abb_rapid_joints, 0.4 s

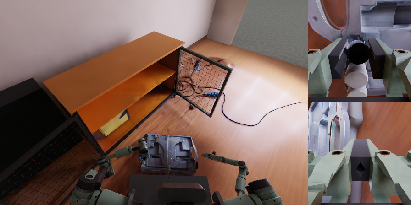R joints 97 -89 -46 -69 59 81 -27, 464 -363 93, 44 66 -61, -1 -68 -74, 0. L joints 47 84 -36 -83 -42 94 -66, 417 206 110, 0 0 -100, -4 -100 0, 25. Camera -97 78 1455, 67 3 -74, 3 -100 -1
T_ROB_R: MoveAbsJ [97.4,-88.5,-46.3,-68.6,58.7,81.3,-26.7], vmax, fine, tool0;
T_ROB_R: g_MoveTo 0.0;
T_ROB_L: MoveAbsJ [47.4,84.0,-35.6,-82.9,-41.7,93.8,-66.4], vmax, fine, tool0;
T_ROB_L: g_MoveTo 25.4;

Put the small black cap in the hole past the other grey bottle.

T_ROB_L: MoveAbsJ [47.4,84.4,-35.3,-81.8,-41.6,93.4,-66.3], vmax, fine, tool0;
T_ROB_L: g_MoveTo 12.0;
